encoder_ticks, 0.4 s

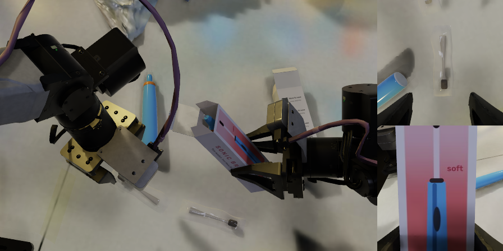R joints 19 82 28 0 -65 -35, 199 -81 129, -6 94 -34, 96 -4 -26, 49. L joints -38 89 53 -50 21 77, 170 99 86, -17 -33 -93, -90 44 1, 53. Camera 8 11 724, 36 -1 -93, 15 -99 7
2262,2984,2371,2045,1309,1648,49,1616,3055,2648,1479,2292,2928,53

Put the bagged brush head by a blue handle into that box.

2262,2984,2371,2046,1309,1648,47,1613,3074,2609,1537,2290,2924,53
